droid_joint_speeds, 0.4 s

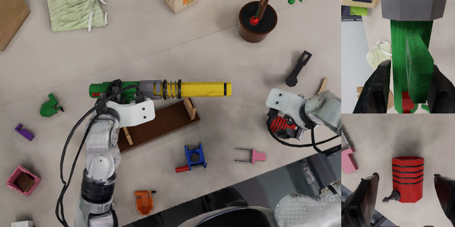R joints -76 -98 102 -13 63 34 32, 211 -273 56, 17 19 -97, 70 -71 -2, 61. L joints -39 26 -16 -10 53 16 -72, 386 73 146, 71 -33 -62, -62 13 -77, 30. Camera 66 65 940, 28 -10 -96, -33 -94 0

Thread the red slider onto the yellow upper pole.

[0.19, 0.24, 0.05, 0.18, 0.04, -0.18, -0.18, 0.23, 0.00, 0.00, 0.00, 0.00, 0.00, 0.00, 0.00, 1.00]
